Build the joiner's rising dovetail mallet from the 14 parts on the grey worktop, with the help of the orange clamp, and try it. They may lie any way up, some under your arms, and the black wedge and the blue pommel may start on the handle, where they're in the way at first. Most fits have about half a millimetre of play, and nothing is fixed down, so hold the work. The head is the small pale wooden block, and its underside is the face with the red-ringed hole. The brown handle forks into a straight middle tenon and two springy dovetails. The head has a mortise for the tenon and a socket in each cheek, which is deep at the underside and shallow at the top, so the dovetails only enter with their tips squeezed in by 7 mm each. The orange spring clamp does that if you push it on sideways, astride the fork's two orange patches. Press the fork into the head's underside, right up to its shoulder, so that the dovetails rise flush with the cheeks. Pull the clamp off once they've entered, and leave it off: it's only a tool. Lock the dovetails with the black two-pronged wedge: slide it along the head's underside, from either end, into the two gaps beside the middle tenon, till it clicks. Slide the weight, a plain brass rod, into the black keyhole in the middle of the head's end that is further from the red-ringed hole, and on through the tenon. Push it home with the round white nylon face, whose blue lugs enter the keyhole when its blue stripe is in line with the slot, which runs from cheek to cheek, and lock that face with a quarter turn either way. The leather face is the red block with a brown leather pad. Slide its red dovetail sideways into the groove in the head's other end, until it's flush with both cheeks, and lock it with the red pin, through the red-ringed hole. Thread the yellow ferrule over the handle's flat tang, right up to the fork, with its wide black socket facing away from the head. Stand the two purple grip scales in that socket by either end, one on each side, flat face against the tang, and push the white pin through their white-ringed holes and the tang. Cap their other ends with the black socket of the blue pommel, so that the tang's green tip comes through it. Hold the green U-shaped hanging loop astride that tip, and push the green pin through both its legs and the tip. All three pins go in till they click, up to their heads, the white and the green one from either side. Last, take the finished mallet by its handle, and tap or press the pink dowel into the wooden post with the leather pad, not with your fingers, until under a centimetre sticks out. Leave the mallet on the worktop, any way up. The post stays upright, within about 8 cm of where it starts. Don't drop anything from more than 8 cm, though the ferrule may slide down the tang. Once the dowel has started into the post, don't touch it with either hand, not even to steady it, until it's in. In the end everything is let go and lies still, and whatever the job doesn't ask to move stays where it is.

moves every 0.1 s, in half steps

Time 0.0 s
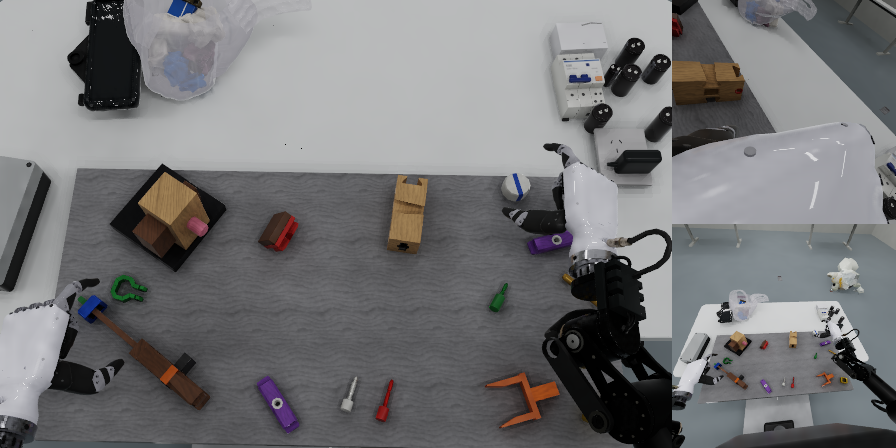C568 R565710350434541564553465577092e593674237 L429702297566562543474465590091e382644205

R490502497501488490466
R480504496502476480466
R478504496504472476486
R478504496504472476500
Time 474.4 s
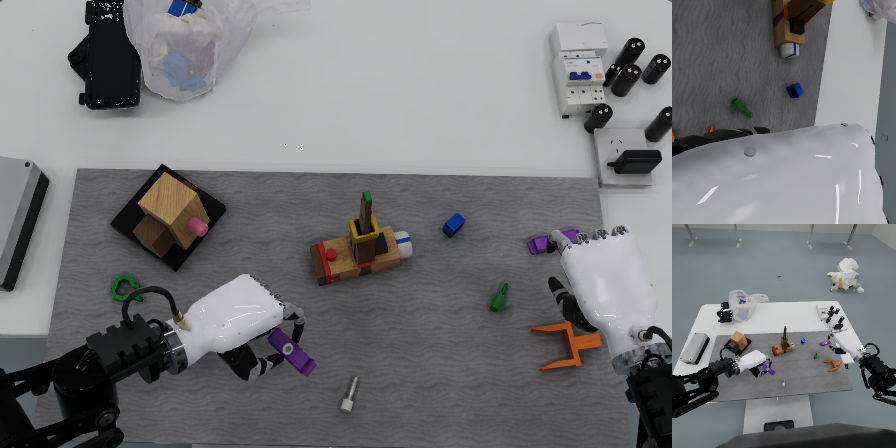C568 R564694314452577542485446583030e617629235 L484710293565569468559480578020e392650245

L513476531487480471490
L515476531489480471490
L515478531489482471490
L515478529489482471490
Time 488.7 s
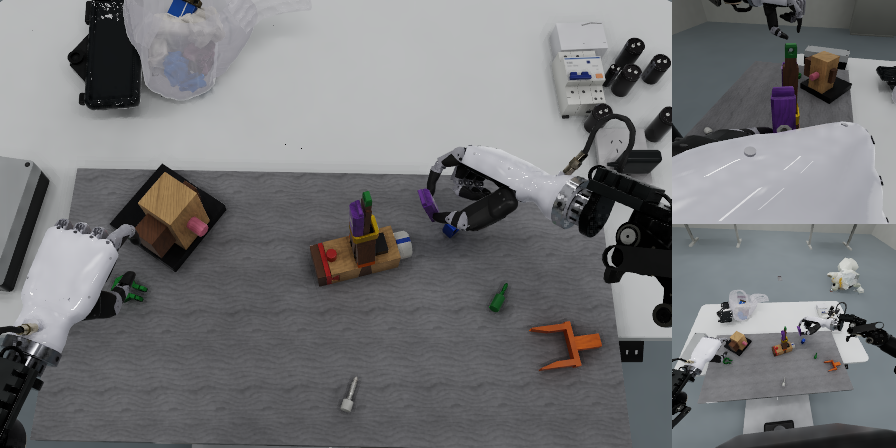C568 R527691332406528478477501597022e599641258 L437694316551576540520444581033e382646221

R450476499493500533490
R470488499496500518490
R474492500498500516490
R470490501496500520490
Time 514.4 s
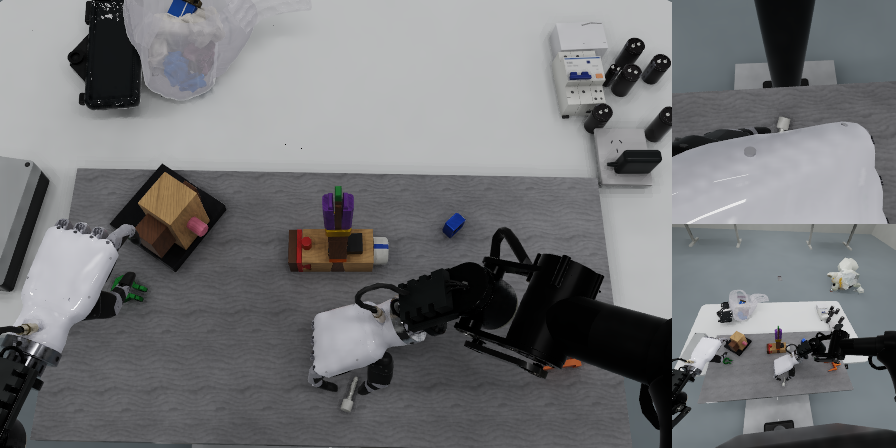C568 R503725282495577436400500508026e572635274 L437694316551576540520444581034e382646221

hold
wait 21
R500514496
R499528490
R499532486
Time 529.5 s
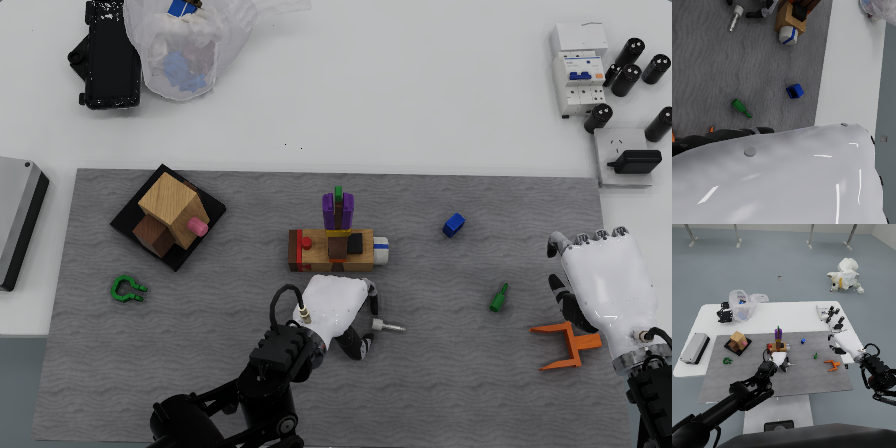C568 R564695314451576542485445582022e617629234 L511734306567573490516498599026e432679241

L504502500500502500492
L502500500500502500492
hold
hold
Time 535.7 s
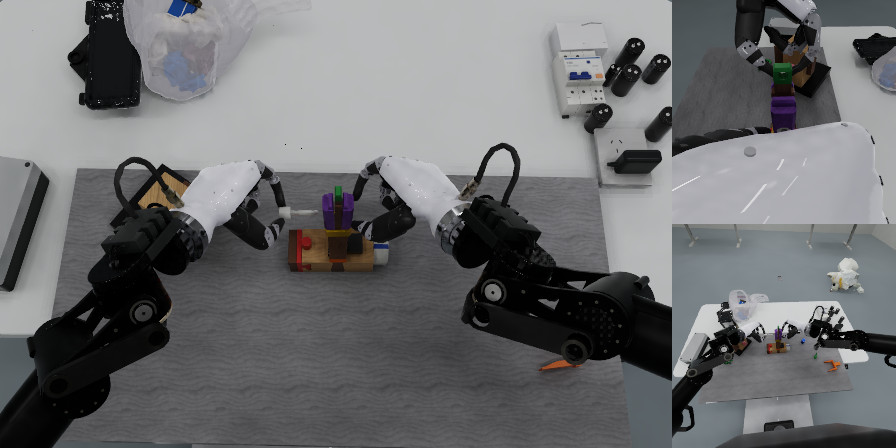C568 R505694332414550502502500600028e587631269 L482694331577564501500498600012e415669250

R492516499
R494514499e488496505
R494514501e488496505
R494512501
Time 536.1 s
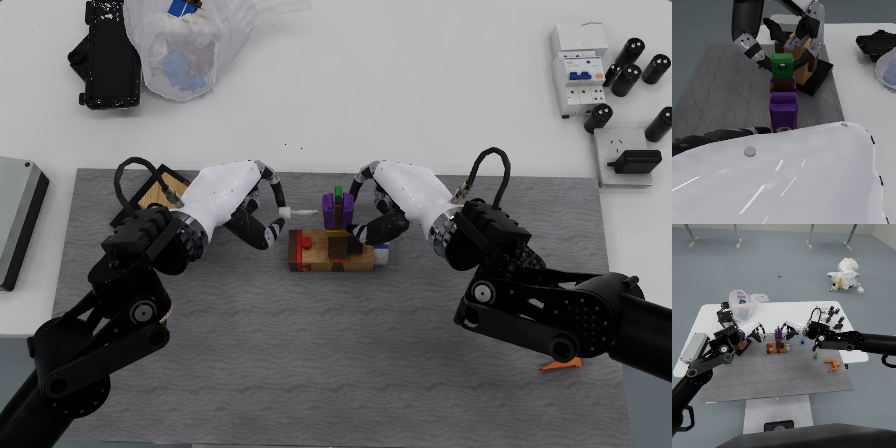C568 R504696331414550501502500600028e585631270 L482694331577564501500498600012e415669250

R494510501
R498508498500500500469
R500504500500500500469
R500502500500500500483
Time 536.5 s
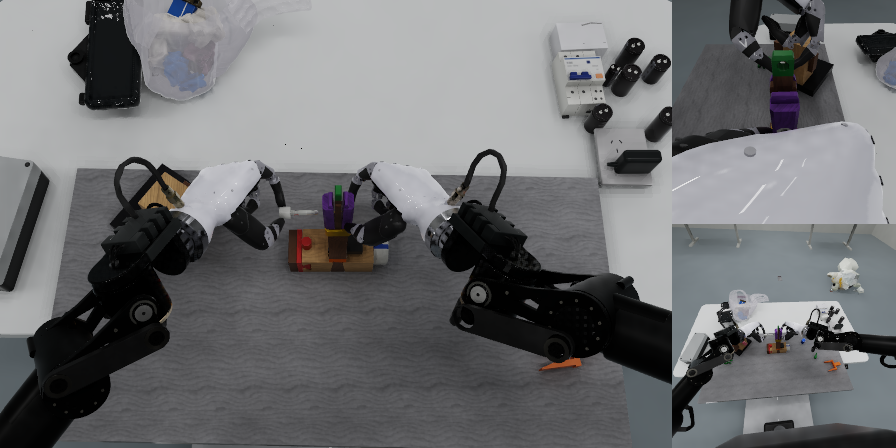C568 R503697332414550502502500600022e584632270 L482694331577564501500498600012e415669250

R500502498500500500483
R500502498500500500483
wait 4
L506500501
L512500501
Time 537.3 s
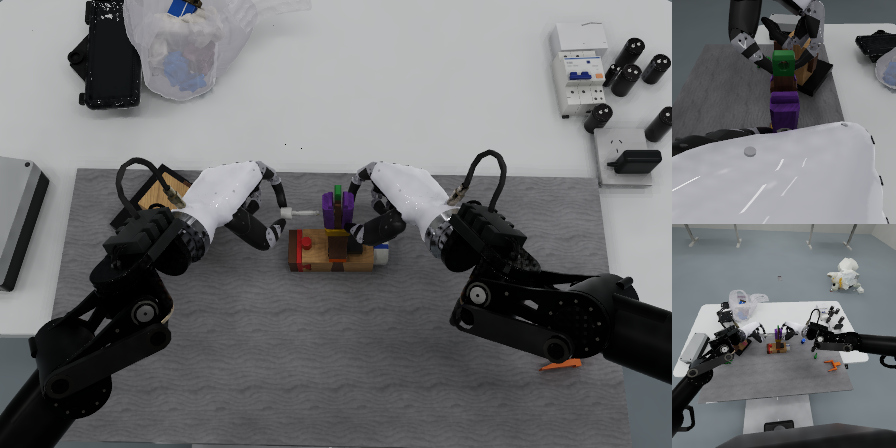C568 R503697332414550502502500600021e584632270 L482695331577564501500499600012e416669250

L512500501
L510498501500498500491
L508498503
L512498503
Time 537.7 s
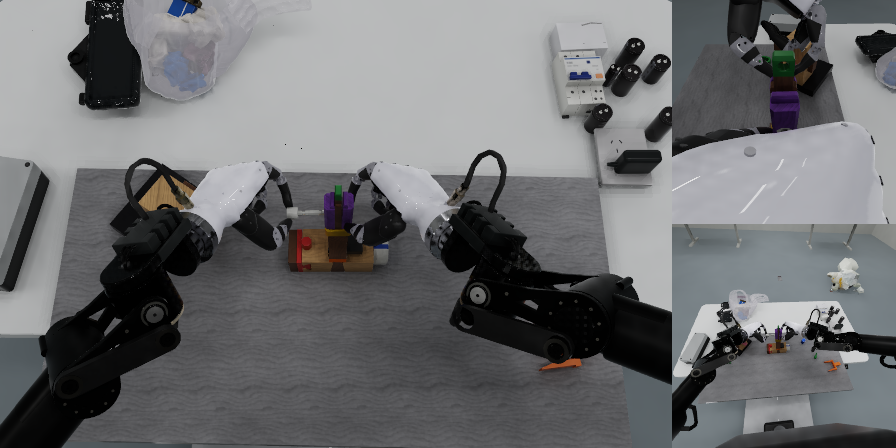C568 R503697332413550502502500600021e584632270 L484695331577564502499499600012e417669251

L514498501
L508500499
L504500500
hold
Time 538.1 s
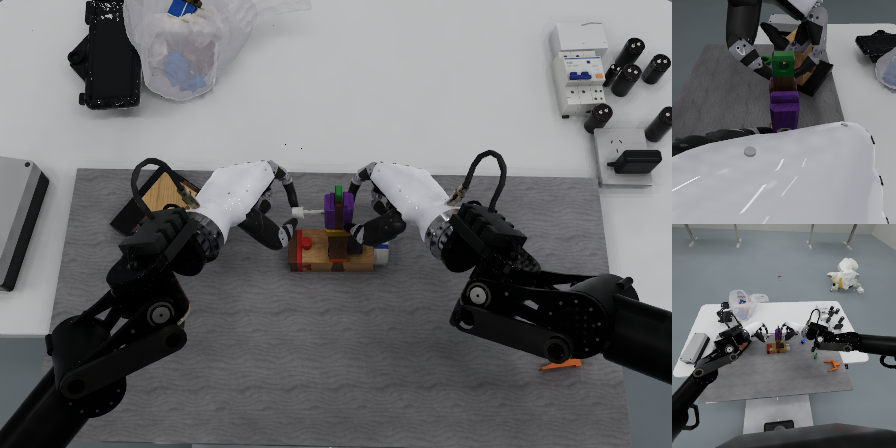C568 R503697332413550502502500600021e584632270 L486695331577564502499499600012e418669251

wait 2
R498500498 L508498499500502500491
R496500496500498500490 L514498497498504500491
R496498496 L512498497
R494498497 L510498499
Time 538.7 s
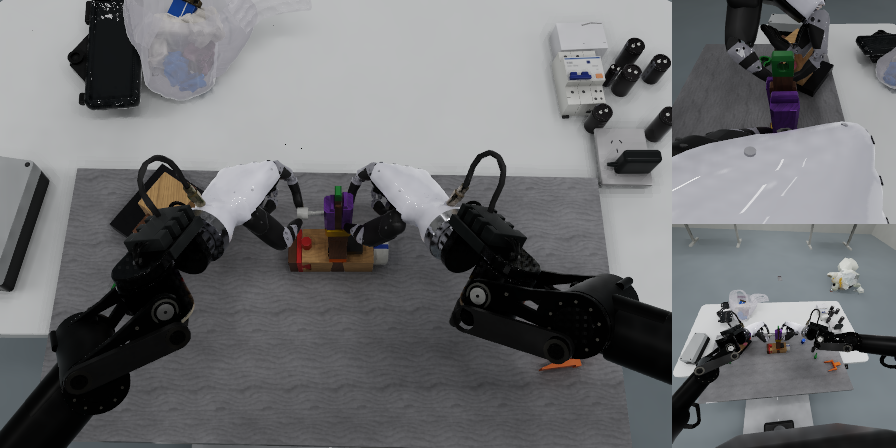C568 R503697332414550502502500600021e584632270 L487694331577564500500500600012e419669252

R491498495500498502490 L512498497
R489496493 L514496495500502498491
R489496495 L510496495
R489496495500496502490 L510496495506504497491
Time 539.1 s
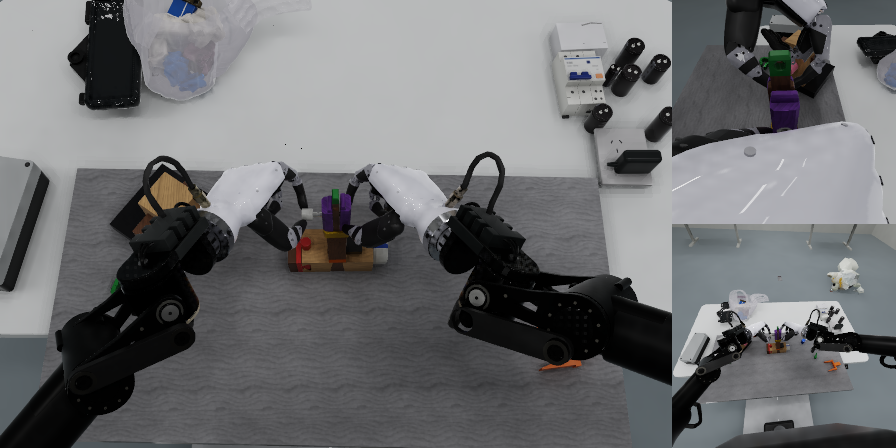C568 R502697331413550502502500600021e584632270 L489694330577564500501500600012e420669252

R487496493 L512496495510504497491
R487496493 L512496495508502497491
R487496495 L510496495508502497491
R487496495e492490505 L510496495510504497491
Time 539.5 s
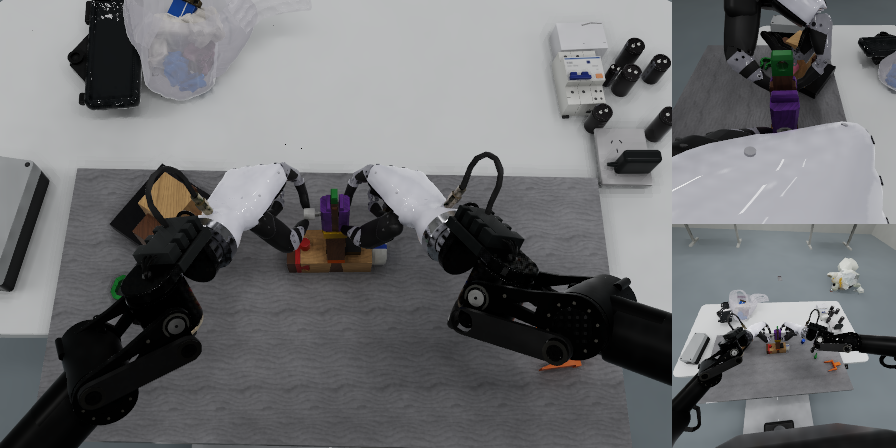C568 R502697331413550501501500600021e584632270 L489694330577564504501493600012e419670251

R490494497e494488505 L508496495508504497491
R494494499 L504496496
R494496499 L504496496
R494496499 L506496497
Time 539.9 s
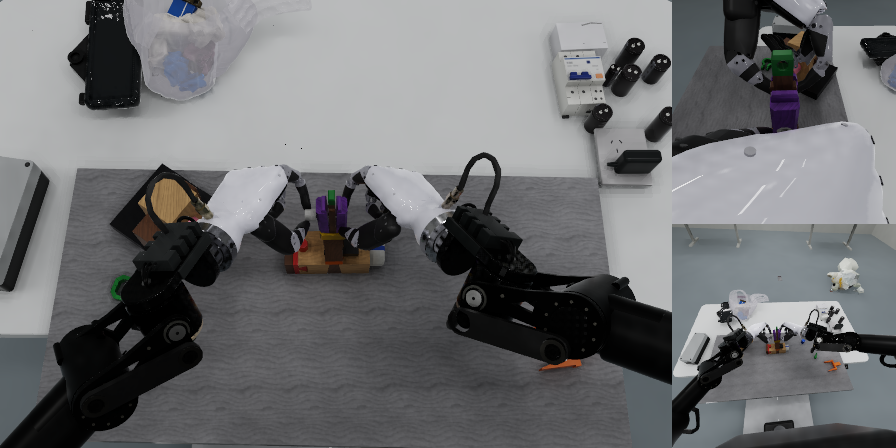C568 R501697330413550500500500600021e583631271 L489694330577564505502491600012e419671250

R496496500 L506496497
R498496500 L506496497
L502498498
hold
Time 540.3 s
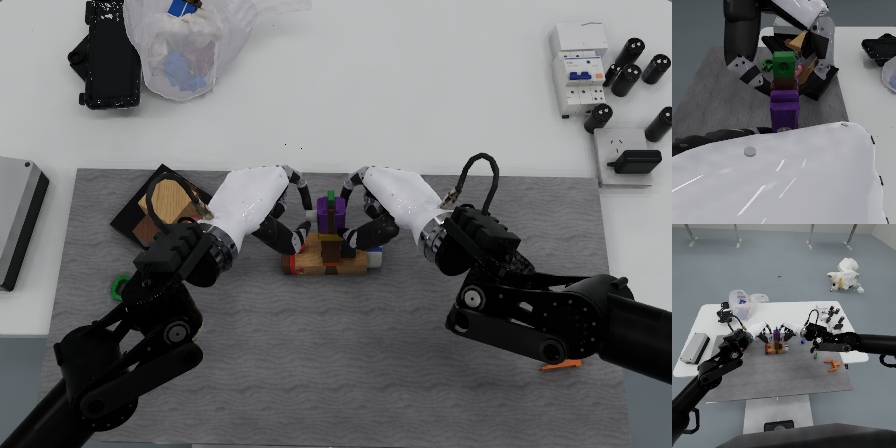C568 R501697330413549500500500600021e583631271 L490694330577563504502490600012e419671250

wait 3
L510498499
L520498500
L526500500494500501491
R496498498 L528498497488502499491
R492498497 L526498494492502499491
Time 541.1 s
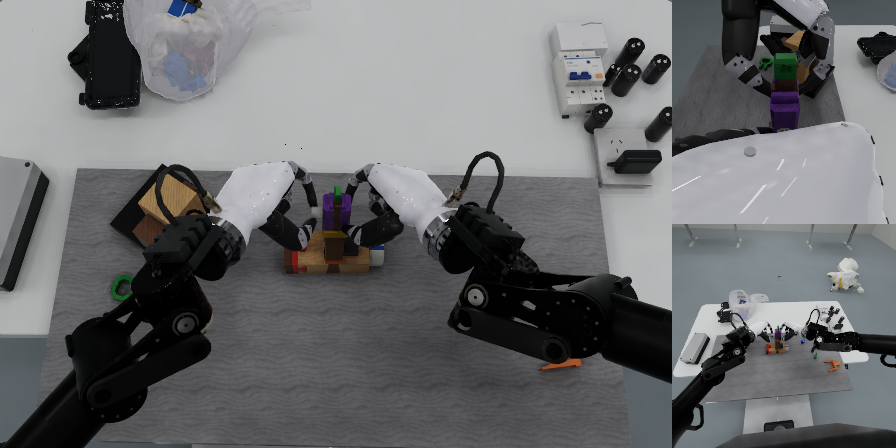C568 R502697331413550501502500600021e584631270 L491694331577564504501494600012e421670252

R489500495 L527500491
R487500491 L525500490
R487500489 L523502490498506496491
R491502491 L517502490498506498491
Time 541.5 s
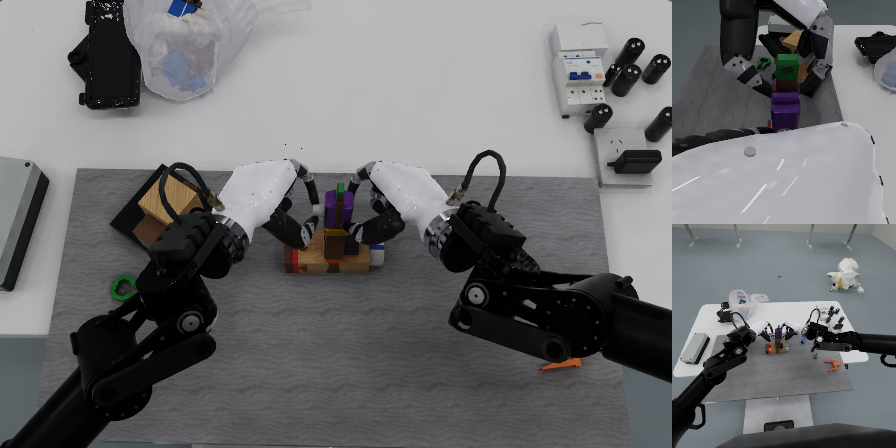C568 R503697332413550502502499600021e584631270 L492694331576565504499494600012e422670252

R493502493 L513504493
R495504494498498500490 L509506493498502498491
R495504494 L505506493
R500506496 L502506496498502500491e492494505
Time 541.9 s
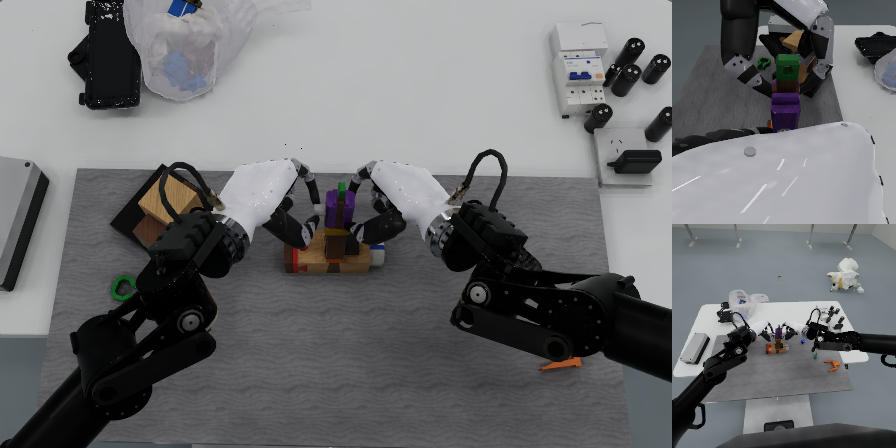C568 R503697332413550502502499600021e584631270 L492694332577564504500494600012e422670252

R502508498498500498490 L498508498498500502491e491492507
R504506498 L498508498
R502506498 L498508498
R502506498 L498508498
